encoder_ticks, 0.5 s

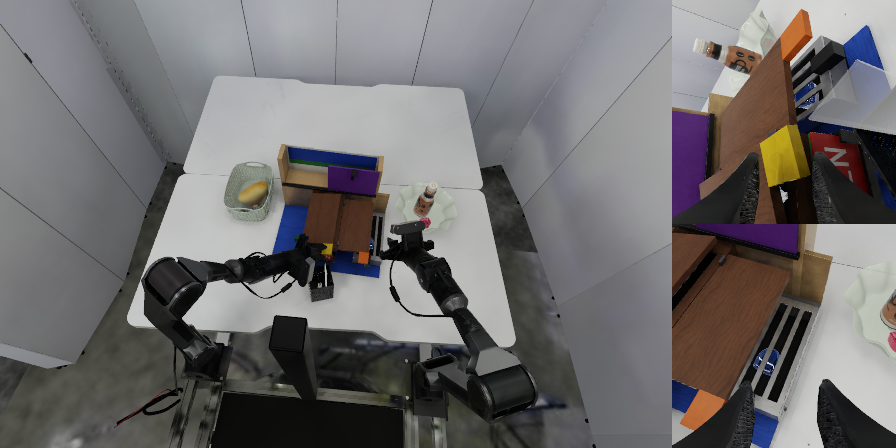R joints 20 68 -43 -1 21 2, 318 -192 230, 72 25 -65, 33 -94 0, 32. L joints -36 95 -34 31 -36 52, 299 19 151, 53 -74 -41, -52 10 -85, 28. Camera -158 -44 1065, 52 3 -85, 9 -100 3
2276,2822,1559,2033,2282,2066,32,1640,3123,1662,2405,1639,2639,28

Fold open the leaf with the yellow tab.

2276,2822,1559,2033,2282,2066,32,1570,3093,1707,2098,1567,2623,27
